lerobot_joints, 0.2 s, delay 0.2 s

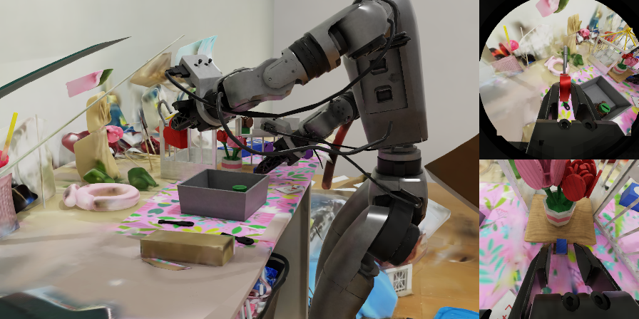R joints -15 -14 59 -2 42 7 -62, 230 -35 23, 78 -2 -62, -1 -100 1, 34. L joints 10 93 -12 20 -82 -16 -45, 284 314 186, 77 -49 -42, -54 -84 0, 16. Camera -66 1226 368, 26 -94 -24, -96 -26 0
{"right_j1.pos": -14.8, "right_j2.pos": -14.2, "right_j3.pos": 58.5, "right_j4.pos": -2.5, "right_j5.pos": 41.8, "right_j6.pos": 7.3, "right_j7.pos": -61.8, "right_grip.pos": 42, "left_j1.pos": 9.7, "left_j2.pos": 93.4, "left_j3.pos": -12.0, "left_j4.pos": 19.7, "left_j5.pos": -82.2, "left_j6.pos": -16.3, "left_j7.pos": -44.6, "left_grip.pos": 19}

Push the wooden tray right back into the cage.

{"right_j1.pos": -14.9, "right_j2.pos": -13.4, "right_j3.pos": 58.6, "right_j4.pos": -1.2, "right_j5.pos": 41.8, "right_j6.pos": 6.6, "right_j7.pos": -61.3, "right_grip.pos": 16, "left_j1.pos": 9.7, "left_j2.pos": 93.4, "left_j3.pos": -12.0, "left_j4.pos": 19.7, "left_j5.pos": -82.2, "left_j6.pos": -16.3, "left_j7.pos": -44.6, "left_grip.pos": 0}
